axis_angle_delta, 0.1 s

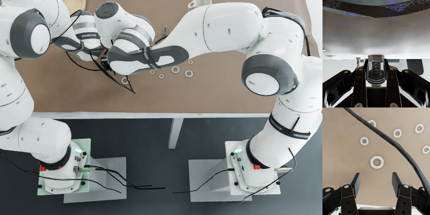R 302 148 83, 0 0 -100, 9 -100 0, 57. L 558 112 21, 38 -83 -41, 91 41 1, 31. Camera -219 6 985, 37 -2 -93, 0 -100 2

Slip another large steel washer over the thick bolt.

right position: 0.4 0.1 -3.4; rotation: -0.27 -0.09 -0.96 1.2; gripper: 5.8
left position: -0.2 -0.1 -0.7; rotation: 0.31 0.83 -0.46 0.7; gripper: 0.0
